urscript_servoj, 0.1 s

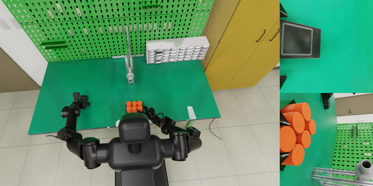R joints -19 -40 67 -84 -38 -20 -6, 462 -49 72, 73 66 -18, 67 -74 0, 46. L joints -34 44 -31 -50 43 30 -12, 597 503 24, 69 -3 -72, -4 -100 0, 104. Camera -185 -33 1394, 53 -2 -85, -7 -100 -3
servoj([-0.3269, -0.6910, 1.1677, -1.4744, -0.6706, -0.3449, -0.0973]) # right
rq_move(144) # right
servoj([-0.5862, 0.7645, -0.5436, -0.8809, 0.7564, 0.5292, -0.2114]) # left
rq_move(7) # left

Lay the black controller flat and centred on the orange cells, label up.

rq_move(183) # right
servoj([-0.5965, 0.7604, -0.5488, -0.8621, 0.7449, 0.5213, -0.2305]) # left
rq_move(30) # left
